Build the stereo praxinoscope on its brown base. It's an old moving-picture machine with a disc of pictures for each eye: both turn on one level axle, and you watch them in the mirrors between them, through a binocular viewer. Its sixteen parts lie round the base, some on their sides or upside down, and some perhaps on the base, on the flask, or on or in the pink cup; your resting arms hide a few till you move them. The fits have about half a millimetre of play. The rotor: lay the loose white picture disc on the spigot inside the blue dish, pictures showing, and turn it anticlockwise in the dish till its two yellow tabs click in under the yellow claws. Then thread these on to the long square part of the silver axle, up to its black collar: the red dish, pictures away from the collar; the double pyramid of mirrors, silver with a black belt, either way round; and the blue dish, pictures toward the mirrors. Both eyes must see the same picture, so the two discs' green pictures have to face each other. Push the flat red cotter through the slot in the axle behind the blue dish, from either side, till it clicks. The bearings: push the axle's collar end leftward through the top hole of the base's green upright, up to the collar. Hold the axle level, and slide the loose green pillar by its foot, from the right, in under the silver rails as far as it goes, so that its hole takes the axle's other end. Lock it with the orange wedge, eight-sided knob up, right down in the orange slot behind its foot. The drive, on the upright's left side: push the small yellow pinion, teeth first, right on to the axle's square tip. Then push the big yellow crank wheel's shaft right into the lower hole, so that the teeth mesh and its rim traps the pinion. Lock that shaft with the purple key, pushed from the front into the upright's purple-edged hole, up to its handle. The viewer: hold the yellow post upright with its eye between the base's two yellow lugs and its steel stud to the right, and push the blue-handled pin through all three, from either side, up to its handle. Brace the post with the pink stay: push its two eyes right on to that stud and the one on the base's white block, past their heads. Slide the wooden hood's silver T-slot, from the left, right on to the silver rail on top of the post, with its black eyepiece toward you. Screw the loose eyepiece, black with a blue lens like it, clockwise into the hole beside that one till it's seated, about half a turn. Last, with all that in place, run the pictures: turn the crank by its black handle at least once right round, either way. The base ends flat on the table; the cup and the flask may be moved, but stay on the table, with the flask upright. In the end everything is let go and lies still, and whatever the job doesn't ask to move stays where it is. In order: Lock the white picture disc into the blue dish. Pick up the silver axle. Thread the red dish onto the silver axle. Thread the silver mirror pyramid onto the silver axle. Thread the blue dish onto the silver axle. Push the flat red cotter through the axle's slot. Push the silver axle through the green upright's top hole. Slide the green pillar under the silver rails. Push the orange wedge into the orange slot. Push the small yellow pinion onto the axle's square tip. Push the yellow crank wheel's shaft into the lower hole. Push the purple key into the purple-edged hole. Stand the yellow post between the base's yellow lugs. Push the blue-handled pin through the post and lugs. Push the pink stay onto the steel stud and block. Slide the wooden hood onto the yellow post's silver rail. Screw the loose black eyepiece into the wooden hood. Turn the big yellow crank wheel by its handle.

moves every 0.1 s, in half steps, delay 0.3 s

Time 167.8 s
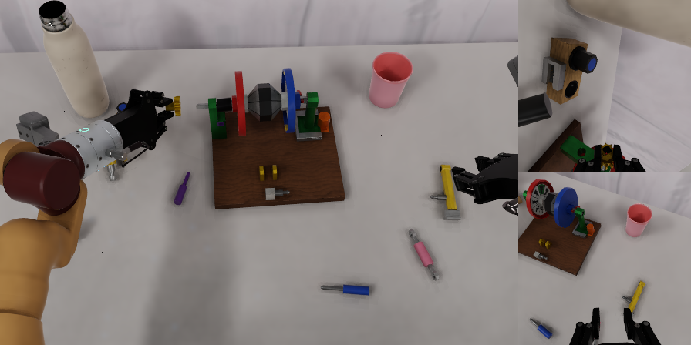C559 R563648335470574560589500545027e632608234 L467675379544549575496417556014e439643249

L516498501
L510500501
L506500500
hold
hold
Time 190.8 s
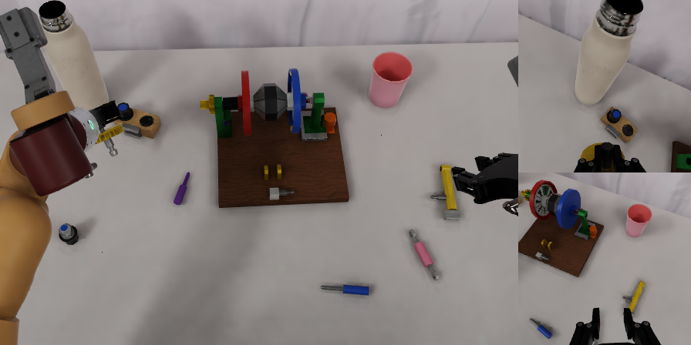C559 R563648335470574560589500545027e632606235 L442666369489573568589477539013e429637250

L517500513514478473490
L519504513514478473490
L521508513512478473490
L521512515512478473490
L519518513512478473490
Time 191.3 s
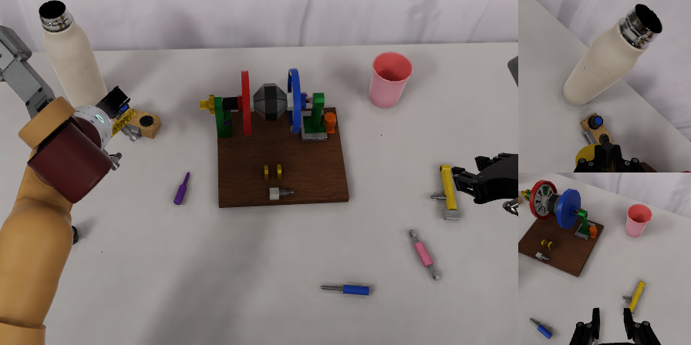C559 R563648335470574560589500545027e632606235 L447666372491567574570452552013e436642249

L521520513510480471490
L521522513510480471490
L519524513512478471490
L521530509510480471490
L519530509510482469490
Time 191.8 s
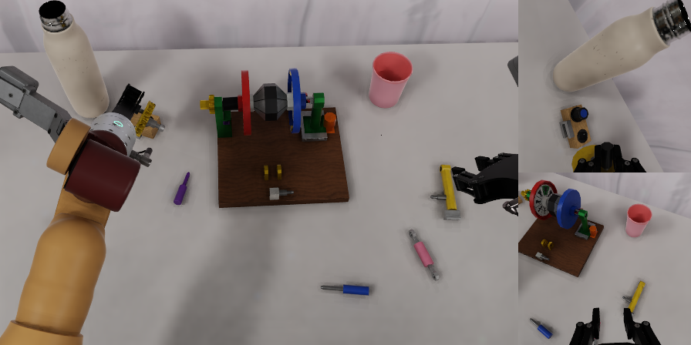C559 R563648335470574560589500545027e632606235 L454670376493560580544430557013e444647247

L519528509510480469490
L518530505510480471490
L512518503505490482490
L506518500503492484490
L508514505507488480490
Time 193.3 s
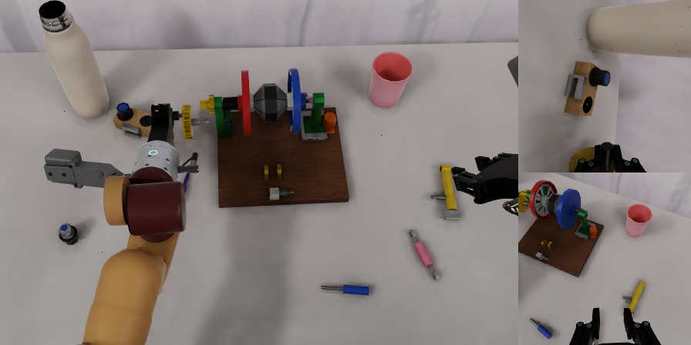C559 R563648335470574560589500545027e632606235 L466681379495550586496414550013e456652244

L496496502
L496496502
L496496502
L498496502
hold
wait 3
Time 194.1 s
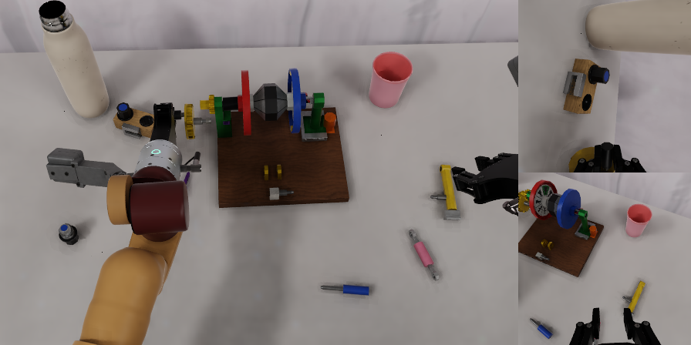C559 R563648335470574560589500545027e632606235 L466680379495550586497414550013e454652245

L504500502
L508500503
L512502503
L512502501
L510502501e488496503
L510502499e486494505
L508502501
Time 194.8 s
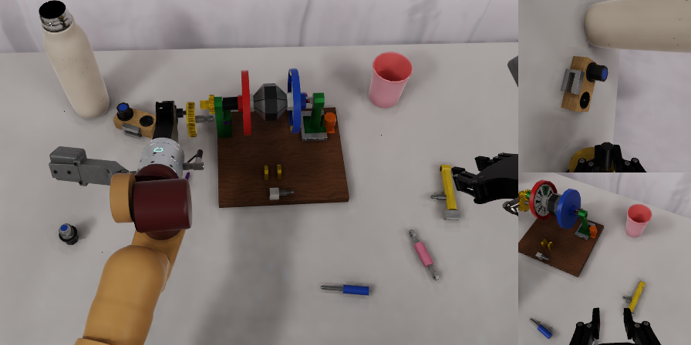C559 R563648335470574560589500545027e632606235 L467680380495550586497413550013e455651245

L512502501
L510500501
L512500501
L510500501
L508500501e492498501
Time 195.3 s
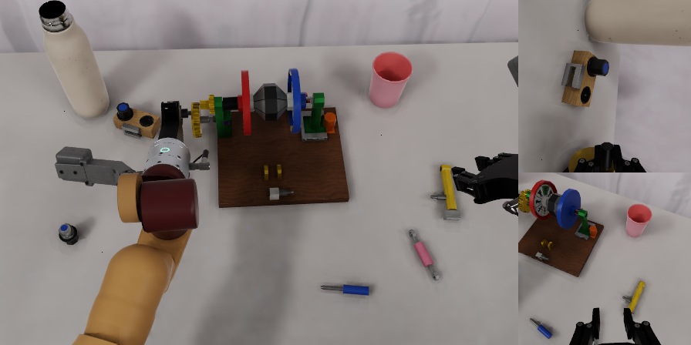C559 R563648335470574560589500545027e632606235 L469680380495550586497414550013e454650246

Le490498501
hold
hold
hold
L504500502494502500490
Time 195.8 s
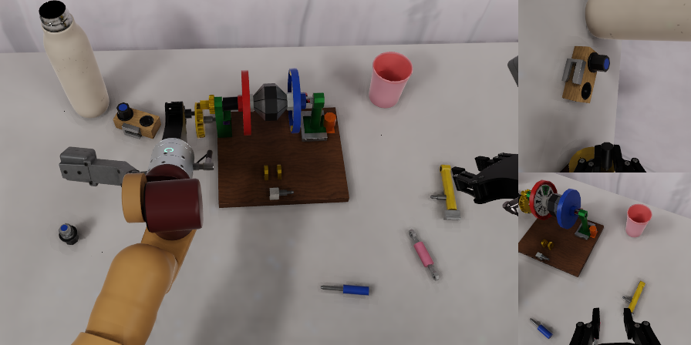C559 R563648335470574560589500545027e632606235 L470680380495550586497414550013e453650247

L506500502488502499490
L512498503492502499490
L518498501
L514498501
L512498501
L514498501e493492508
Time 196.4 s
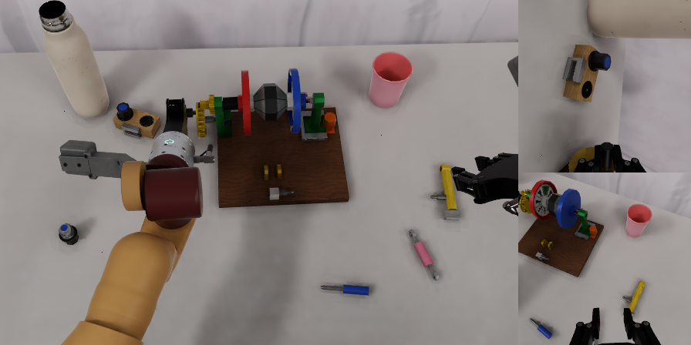C559 R563648335470574560589500545027e632606235 L471681380496555583497416555013e453648249

L514498501e489492507
L506498502
L506498502
L508498501
L510500501
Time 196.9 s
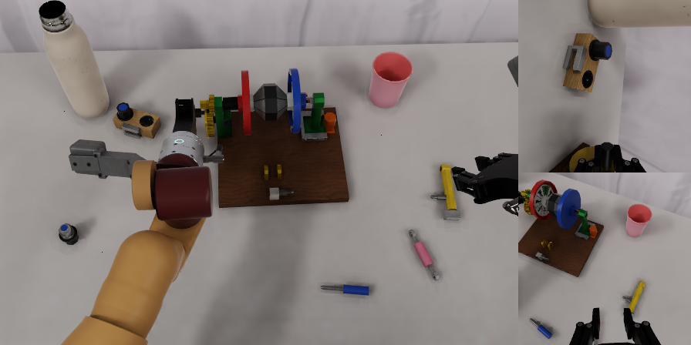C559 R563648335470574560589500545027e632606235 L474681380496555583497416555013e453647250

L508498501
hold
hold
hold
L502498500500500500515
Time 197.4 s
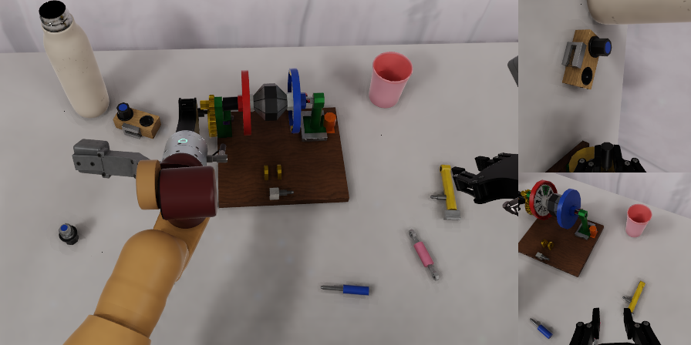C559 R563648335470574560589500545027e632606235 L475681381496555583497416555013e454647250

L502498500500500500515
L502500500500500500512
L500504498
L498504498
L498504498
hold
R504514506490510499505 L491496491
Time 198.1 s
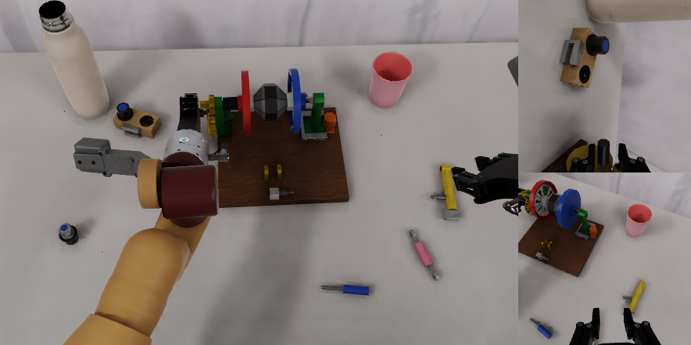C559 R563648335470574560589500545027e631607236 L475680381496555584497416555027e453647250

R509528515480520499505 L481490485
R508542527480518499500 L477488482
R512552535482516499500 L481490483
R510548527486514499500 L485492487
R508548527488512499500e480498535 L487488489499508508500
R512556531486514497500e477496539 L487482487499516516500
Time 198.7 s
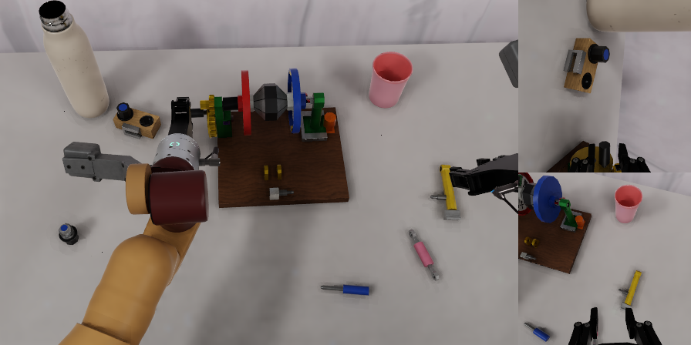C559 R567657340479583552595504532032e627610242 L472678377496555583497416555027e449648248

R514550529488512497500 L491480489499514518500
R510552531488512497500 L495484488499514518500
R516558533488514497500 L495484486499518520500
R510554529488512497500 L493486485499516518500
R512554529488516497500 L495490482499516518500
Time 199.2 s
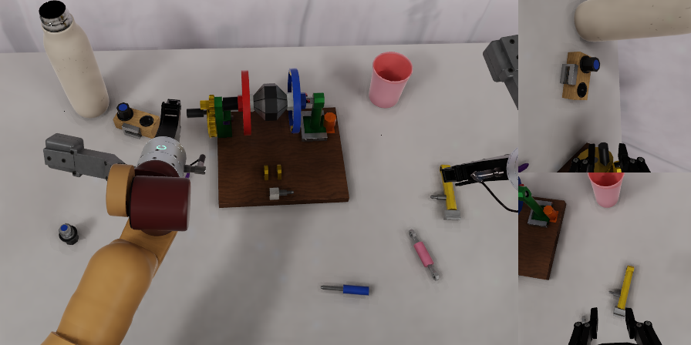C559 R570670347486588545598505520032e621612251 L469675374498556583513418556027e443648246

R514558531486520495500e455498545 L496492478499520520500
R510548525486516495500e461492539 L495494482499516516500
R510532523486516493500 L497496480499518520500
R509530521484522493500 L498498472498522526500
R501518512490514495500 L496502466500524526500
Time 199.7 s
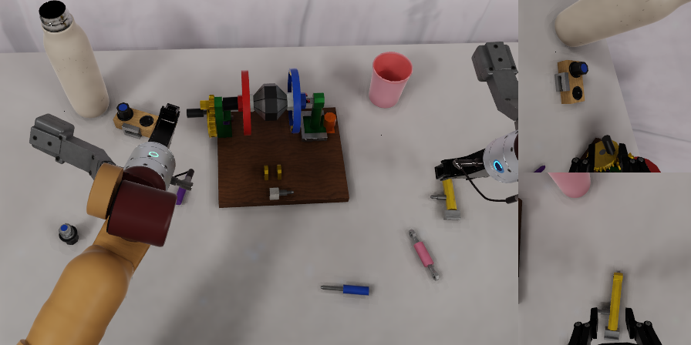C559 R573683354494593536600504506032e612614259 L467673370501557582533422553027e435646244

R496504504 L500504464500526526500
L500510464500524526500
Re504484504 L502510466500524526500
Re504480506 L502514464498526526500
R506498502 L502514464500526526500
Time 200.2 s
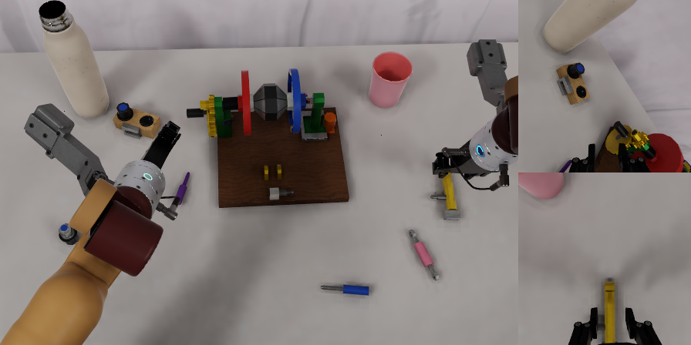C559 R575688357501596529600500495032e604614266 L466673361505558582562435543027e425644239

L502518466500526526500
L504522466500526526500
L504520468500524526500
L506524466500524526500
L506524470502526526500
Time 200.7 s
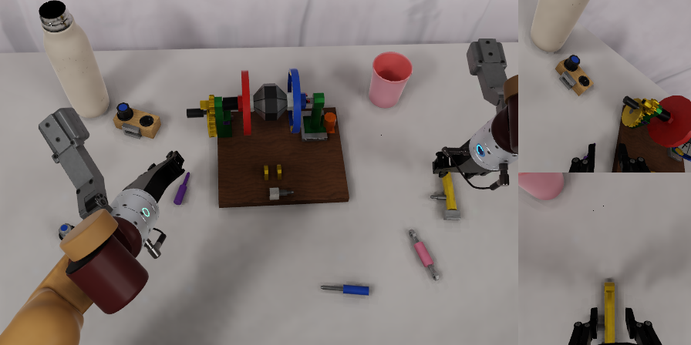C559 R575688357501596529600500495032e605612266 L467677353509559580585453525027e417640234

Re504482504 L504526472500526526500
Re504482504 L504526474500526526500
R506498500 L503522480502524524500
L501514488501514514500
L501512490501512512500
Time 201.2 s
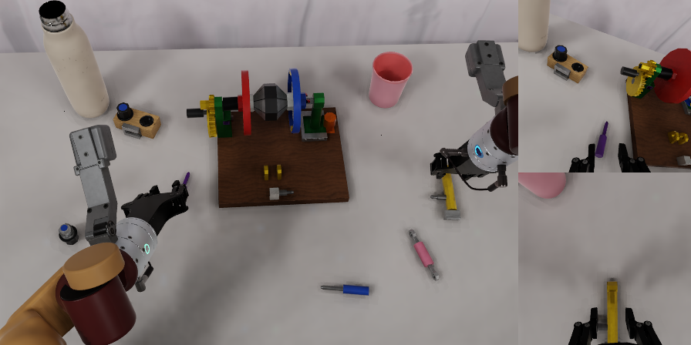C559 R575688357501596529600500495032e605611267 L468683346513560579597475503027e411636231

L503512492503516514500
L503516490501516514500
L498510496499510510500
Re500486504 L496510498501510510500
Re500484504 L496512498503512514500e498500498
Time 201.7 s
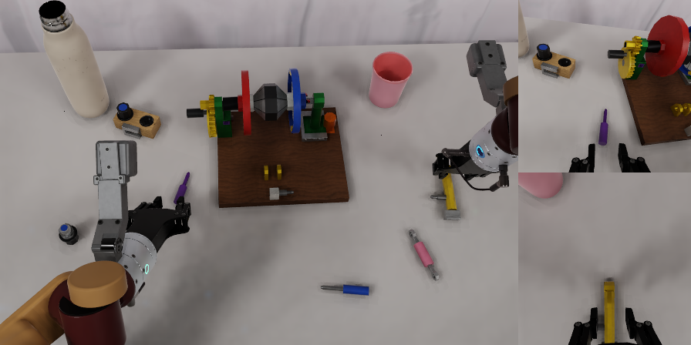C559 R575688357501596529600500495032e605610267 L469686343516561578599487490027e409634230

R502498502 L496518496501514516500e500500498
L498514498499510510500
L498508498
L498500500
L498500500
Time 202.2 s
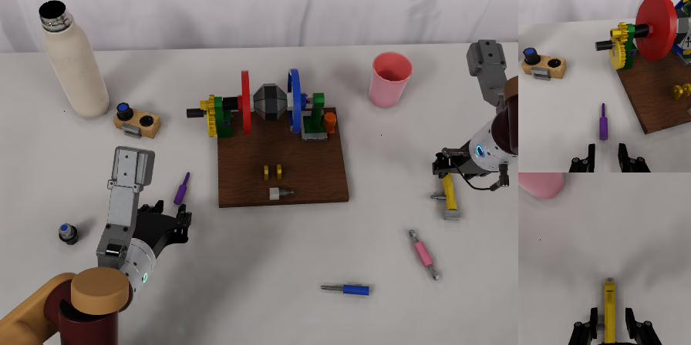C559 R575688357501596529600500495032e605608267 L469689342518562577598499478027e408633230

hold
hold
hold
hold
hold
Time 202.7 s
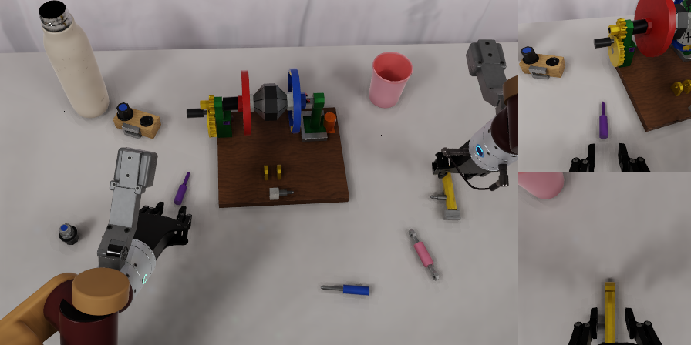C559 R575688357501596529600500495032e605608267 L469690342518562577598499478027e408633230

L501508510
L503514518
L503516518
L501510512
L501508510
L503508512
L503508512
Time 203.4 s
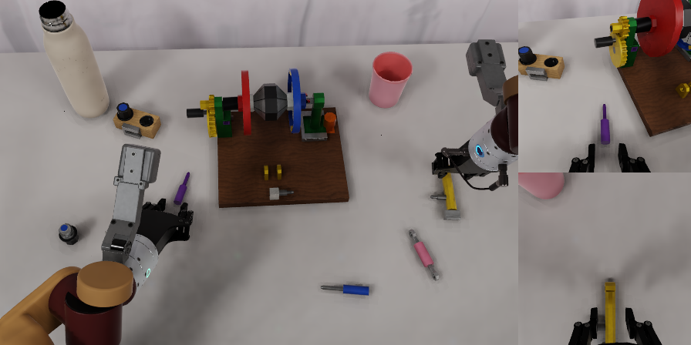C559 R575688357501596529600500495032e605608267 L469692345518562576598500478027e410634232

L503508510
L503508510500500500492
L503508510500500500492
L502504506502500500475
L500502502500500500479
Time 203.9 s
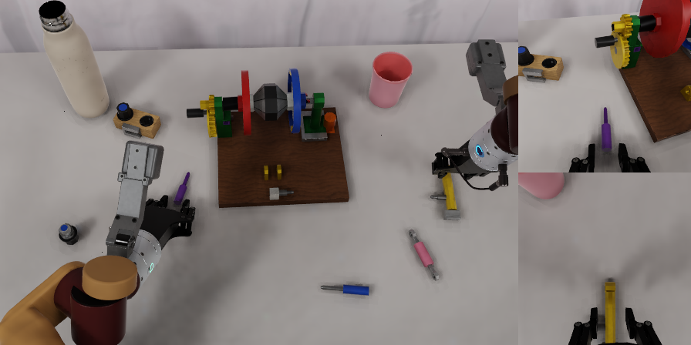C559 R575688357501596529600500495032e605608267 L470694348518562576598500478025e412635233

L500502500500500498490
L500500500500500498490
L498502500500498500490
hold
hold
